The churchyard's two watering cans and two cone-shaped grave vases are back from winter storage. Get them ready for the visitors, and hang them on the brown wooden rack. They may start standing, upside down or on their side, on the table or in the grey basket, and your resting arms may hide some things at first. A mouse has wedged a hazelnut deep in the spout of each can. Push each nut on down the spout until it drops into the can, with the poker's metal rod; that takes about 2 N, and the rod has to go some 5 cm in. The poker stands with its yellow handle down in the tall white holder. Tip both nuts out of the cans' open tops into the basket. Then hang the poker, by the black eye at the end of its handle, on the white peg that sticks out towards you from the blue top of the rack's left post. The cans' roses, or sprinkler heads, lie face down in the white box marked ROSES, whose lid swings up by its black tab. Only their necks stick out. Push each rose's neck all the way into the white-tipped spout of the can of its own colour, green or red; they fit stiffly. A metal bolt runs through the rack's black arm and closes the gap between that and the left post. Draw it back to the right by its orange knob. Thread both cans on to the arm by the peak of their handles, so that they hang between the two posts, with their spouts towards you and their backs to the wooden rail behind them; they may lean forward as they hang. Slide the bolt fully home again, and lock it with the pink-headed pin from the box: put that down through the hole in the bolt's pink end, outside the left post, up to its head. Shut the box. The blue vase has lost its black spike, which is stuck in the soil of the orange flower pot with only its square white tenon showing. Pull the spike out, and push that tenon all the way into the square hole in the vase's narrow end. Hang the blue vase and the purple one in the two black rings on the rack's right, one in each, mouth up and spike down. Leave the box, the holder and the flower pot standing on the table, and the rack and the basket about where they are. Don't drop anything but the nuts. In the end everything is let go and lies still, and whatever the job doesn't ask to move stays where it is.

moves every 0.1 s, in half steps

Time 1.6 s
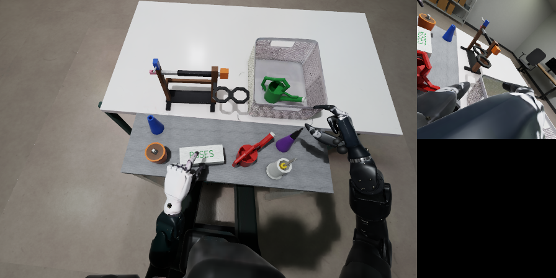C568 R576621317418523552531441574047e618654225 L491645287557530577484412546060e455670184

R452492563485494494500 L518552485517492507500
R445496562485492496500e491460579 L510554488517490507500e500496490
R445496560485492496500 L501554492515486506500e496500499
R447498559485494496500 L497554494515486506500
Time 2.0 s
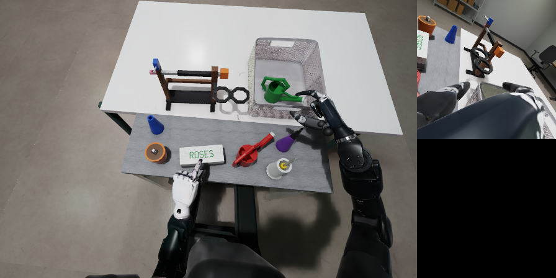C568 R567621327415528545525447581047e617648238 L493653285550522584484407534060e457669182

R449500559483496495500e547360563 L493546497511488506500
R461500559484498486500e525372567 L490540504509486505500
R467488560489498484500 L489530508509486503500
R455486558490496491500 L491520520506490501500e496510527
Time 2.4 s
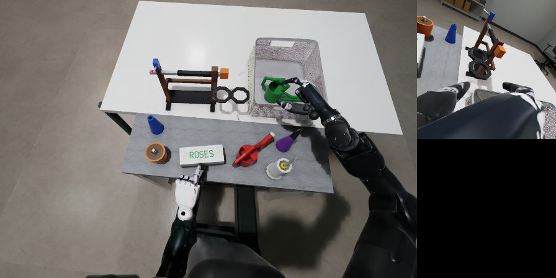C568 R557622337415536539521454587047e621628249 L492662284543517589484405526060e459669183

R440498554485494496500 L491508530504494501500e489512534
R436508553483492495500 L493500534
R438506555485494494500 L494498523
R436502553485494496500 L494498511
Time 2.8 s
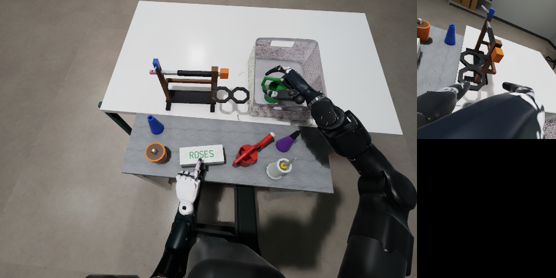C568 R546622349415542531515463592047e611620263 L492663289541516590484404524060e458671188

R433506550485492496500e439452559 L492498503
R431508550486492498500e434448555 L492498503
R433500550489492496500 L492498503
R434496543491492497500 L492498503
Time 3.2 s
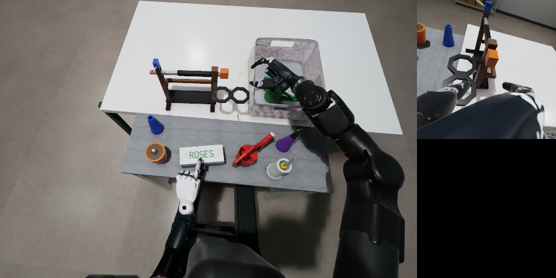C568 R536624359415547524511473596047e599612272 L492663289541516590484404524060e458671188

R451498522496494499500 L492500503
R458504517496494501500 L492498503
R462510516494494501500 L494498501
R469512519494498499500e459480519 L494500501
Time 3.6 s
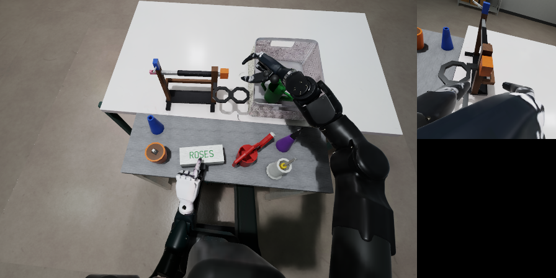C568 R529625363415548520509477597047e590610277 L492663289541516590485404524060e458671188

R463508512496496499500e462478516 L494500501
R471504511 L494500501
R479504508 L494500501
R480508503 L494500501
